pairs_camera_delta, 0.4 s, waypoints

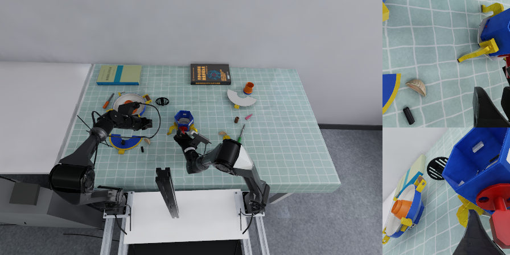R -45 30 1026, -29 -61 74, 68 41 61, 39. L -203 -10 940, 43 10 90, 90 -11 -42, 20. Camera 968, 2 -52 -85

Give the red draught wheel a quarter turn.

R: position x=+1 y=+3 z=+6 rotation rx=-1.1 ry=+0.7 rz=-0.3 grip=+1 | L: position x=+0 y=+1 z=+0 rotation rx=+0.1 ry=-0.2 rz=+0.1 grip=+1
